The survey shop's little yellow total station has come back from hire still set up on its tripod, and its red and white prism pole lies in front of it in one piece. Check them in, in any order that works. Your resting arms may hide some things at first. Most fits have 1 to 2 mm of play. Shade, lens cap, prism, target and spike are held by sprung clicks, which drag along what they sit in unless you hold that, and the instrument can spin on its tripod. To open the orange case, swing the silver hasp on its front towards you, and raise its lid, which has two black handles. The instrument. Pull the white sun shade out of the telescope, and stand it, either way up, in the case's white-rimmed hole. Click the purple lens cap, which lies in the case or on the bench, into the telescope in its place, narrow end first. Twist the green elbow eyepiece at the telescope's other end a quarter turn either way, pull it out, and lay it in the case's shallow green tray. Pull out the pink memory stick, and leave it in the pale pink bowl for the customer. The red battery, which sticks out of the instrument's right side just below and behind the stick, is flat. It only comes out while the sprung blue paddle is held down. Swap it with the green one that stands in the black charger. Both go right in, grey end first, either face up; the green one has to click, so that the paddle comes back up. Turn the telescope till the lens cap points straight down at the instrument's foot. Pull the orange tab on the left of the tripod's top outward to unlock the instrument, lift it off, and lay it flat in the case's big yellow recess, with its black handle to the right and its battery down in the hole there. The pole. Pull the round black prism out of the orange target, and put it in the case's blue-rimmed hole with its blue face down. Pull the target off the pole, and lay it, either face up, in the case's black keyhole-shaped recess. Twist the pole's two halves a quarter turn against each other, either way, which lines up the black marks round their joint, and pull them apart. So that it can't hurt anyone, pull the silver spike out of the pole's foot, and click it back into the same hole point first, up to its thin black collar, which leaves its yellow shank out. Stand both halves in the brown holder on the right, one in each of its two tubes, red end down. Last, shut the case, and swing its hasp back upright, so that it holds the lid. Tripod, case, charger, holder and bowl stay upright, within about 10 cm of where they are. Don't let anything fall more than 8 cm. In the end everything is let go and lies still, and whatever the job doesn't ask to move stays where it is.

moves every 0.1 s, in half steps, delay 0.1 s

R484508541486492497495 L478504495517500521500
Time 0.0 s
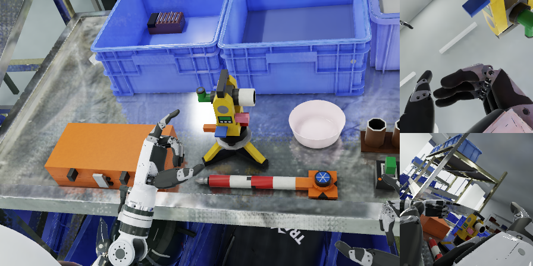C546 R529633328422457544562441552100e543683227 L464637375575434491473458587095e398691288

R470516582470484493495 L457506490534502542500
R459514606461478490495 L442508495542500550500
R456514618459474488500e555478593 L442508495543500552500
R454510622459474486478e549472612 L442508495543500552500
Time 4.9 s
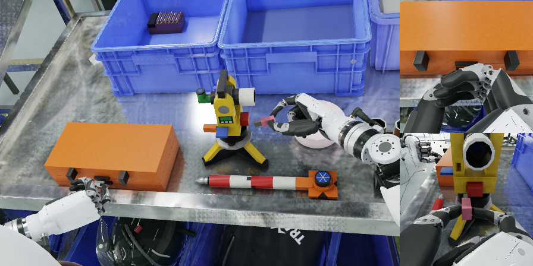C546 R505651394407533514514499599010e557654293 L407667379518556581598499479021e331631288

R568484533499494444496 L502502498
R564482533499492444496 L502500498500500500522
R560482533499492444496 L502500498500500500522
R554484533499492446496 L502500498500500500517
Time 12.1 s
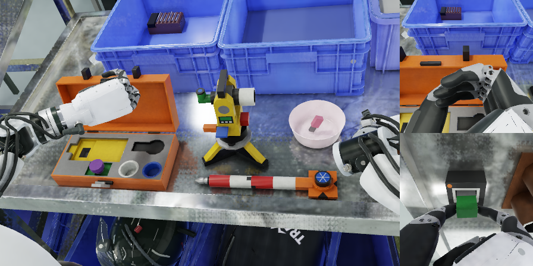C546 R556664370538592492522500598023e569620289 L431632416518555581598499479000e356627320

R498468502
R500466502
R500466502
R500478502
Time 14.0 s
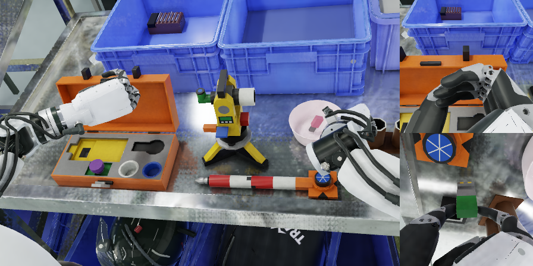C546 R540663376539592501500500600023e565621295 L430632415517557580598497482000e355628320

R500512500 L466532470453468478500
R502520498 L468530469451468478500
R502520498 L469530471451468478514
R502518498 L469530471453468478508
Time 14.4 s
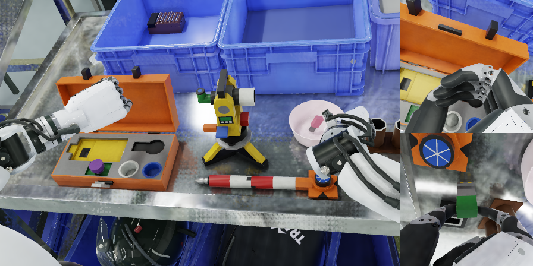C546 R540664376538592502499498600023e566622294 L425638410511577563598482505000e351629316

R502510498 L469532471453466478513
R502506498 L469532471451466478511
R502502500500502500519 L469530471451468478518
R502500498500502500519 L469528473453468478514
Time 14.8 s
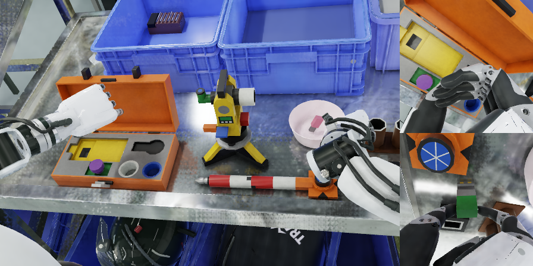C546 R540666376538592502500498600023e566623294 L417645403513594531587474541013e349630314

R502500498498500500516 L469530473453466480519
R500502498498500500505 L469530473451466480515
R496486500 L469528473451466478517
R490472500 L469526475453466476512
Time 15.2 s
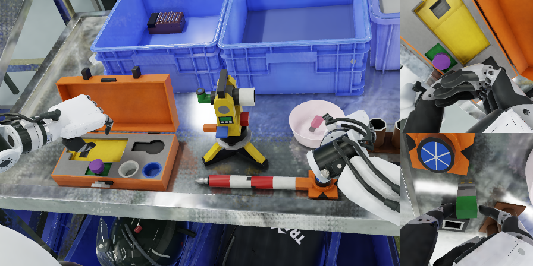C546 R540666375538592501500499600030e565623294 L411652397524597501570482569033e349629314

R486462503 L471528475453468478508
R484464501 L469530475453466478500
R490478500 L483516485473480487500
R494492502 L498504496492496496500
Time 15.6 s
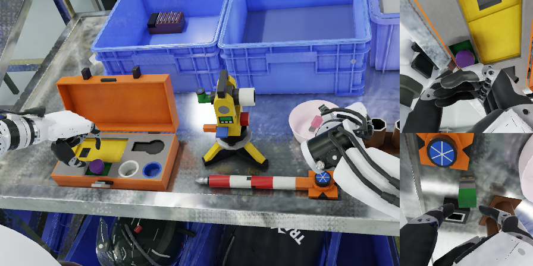C546 R538661376538592501501499600030e565620296 L405657392540589478550498586040e349629314

hold
hold
L502498502
L502498502
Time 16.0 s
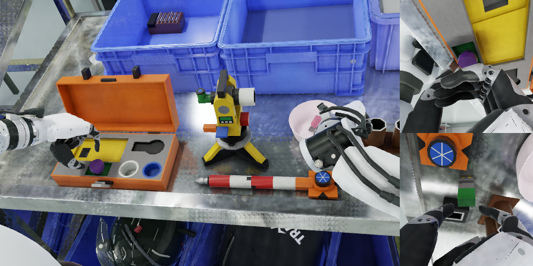C546 R538660376538593501500499600030e564620296 L404658392541588476550500587040e349629314

hold
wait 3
L504520498
L506538496
L502546494
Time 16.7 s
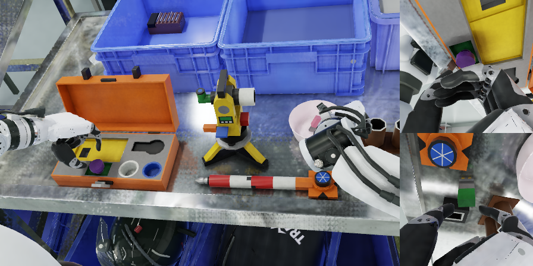C546 R537660376538593501500499600030e564620296 L406659392542588477550499587040e349630314

L498540494
L496522496
L496512498
L496504500500498500460
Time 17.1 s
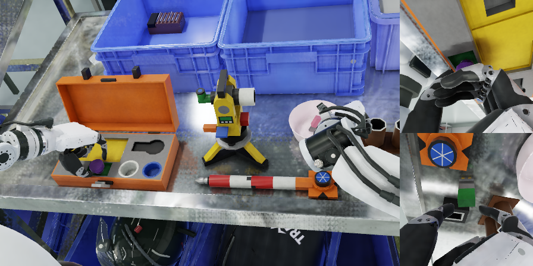C546 R537660376538593501500499600030e564620296 L406665391542588476550500587040e348632313

L496504500500500500460
L496504500500500502476
L496504500500498502476
L498502498500498500476
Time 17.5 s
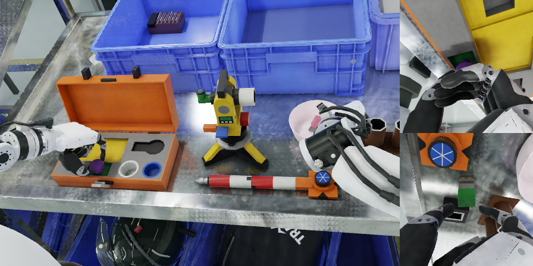C546 R537660376538593501500499600030e564620296 L406665391542588476550499586030e348632313

L498482498
L498462498
L534462504502502500490
L570476509502506500490
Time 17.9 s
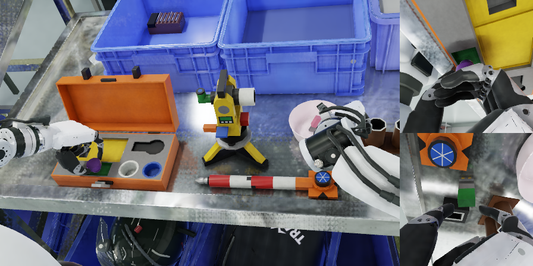C546 R537660376538593501500499600030e564620296 L406661391542588476549500587030e349631314

L602488507502510500490
L615486508502508500490
L619486508502510500490
L621488508500510500490
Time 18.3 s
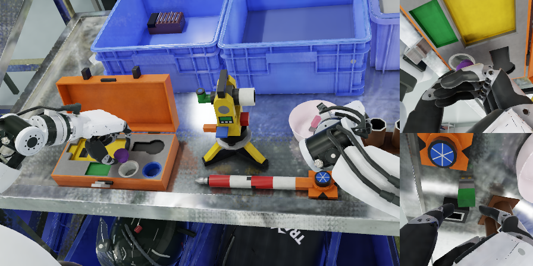C546 R537660376538593501500499600030e564620296 L425659393540588475553500585030e359631322

L592500506500506500490
L566512503502506500490
L530510503
L512502501
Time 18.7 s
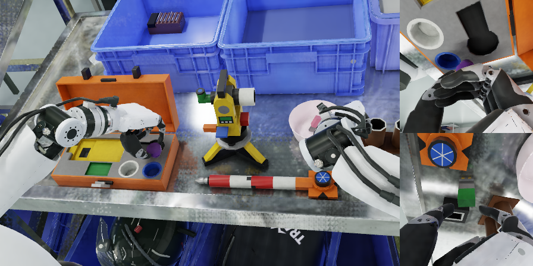C546 R537660376538593501500499600030e564620296 L440660394539588473557500582030e370630328

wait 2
L504498500
L504498500
hold
R484484509503502526500 L504498500
R471468519507504554500 L506498502
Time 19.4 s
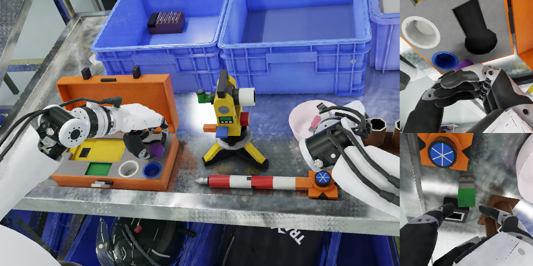C546 R536659376534594501500499600030e564620296 L441660394539588473557500582030e370631328

R477466525507506562500 L504510502
R479478521503508560500 L500522502
R475478521503508562500 L498520500
R475478521505506562500 L498510498
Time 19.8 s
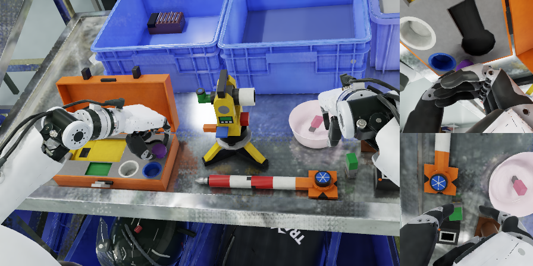C546 R529650381490599506504494600030e566624294 L442662394539588473557499582030e371632328

R475480523503506562507 L498504498498500498522
R473484523501506560507 L498504498498500498522
R467484524503506562508 L498504500500498500517
R465484524503506562506 L496502500500498500505
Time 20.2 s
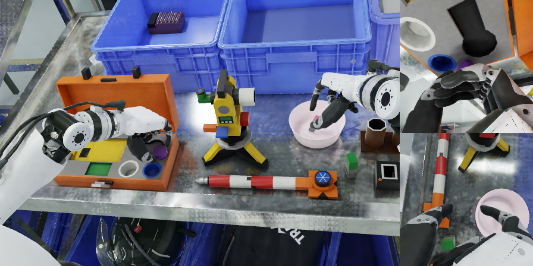C546 R522641386447584512511493599034e566631293 L442663394540588473557499582039e371632328

R467490524501506562507 L498476502498500498500
R463488524503504562506 L498450504498498494500
R453492526503504562507 L519432513491490472500
R445492527501504562505 L539436514480482453500
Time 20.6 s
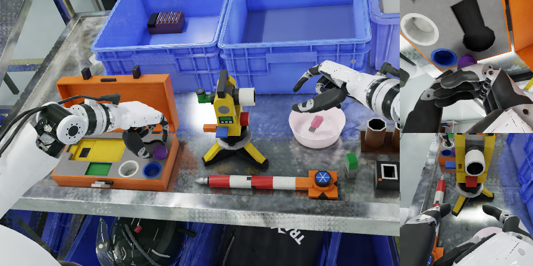C546 R517634391419556518517494598039e563641294 L442659394541587472557500582040e371630328

R431510523498502542500 L545448518475480445496
R421524520499500524500 L547456516475480443500
R444516509500498510500 L547458516475480443500
R476510501 L549458516475480443500
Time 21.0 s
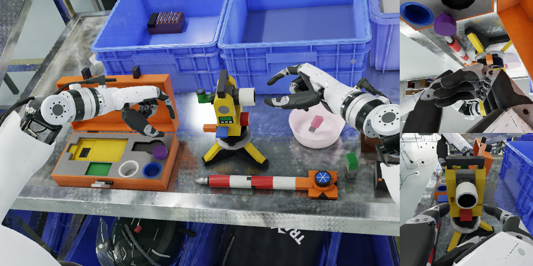C546 R504633396406528521521498598041e554653297 L451646398576556468542494591040e375634329

R498504500 L549458516473480441492
L547458514473480441492
L547460514475480443500
L547462512475482445500
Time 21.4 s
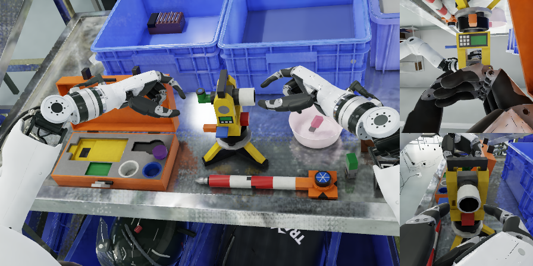C546 R502634396406527520520498598041e553654298 L460636402596514476525497597034e380642329

L530480503484490469500
L512496497496498490500
hold
hold
